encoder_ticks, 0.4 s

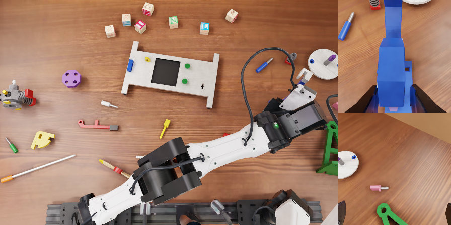R joints -49 55 48 -31 0 0, 209 -483 236, 53 -59 -61, -75 -66 0, 95. L joints -69 136 115 -29 -23 -24, 286 -292 115, 58 -42 -70, -60 -80 0, 32. Camera 37 35 886, 30 0 -95, -1 -100 -1
1493,2670,2598,1691,2044,2050,95,1263,3596,3361,1720,1788,1777,32

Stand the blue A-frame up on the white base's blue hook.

1493,2670,2598,1691,2044,2050,95,1268,3597,3360,1721,1798,1778,32
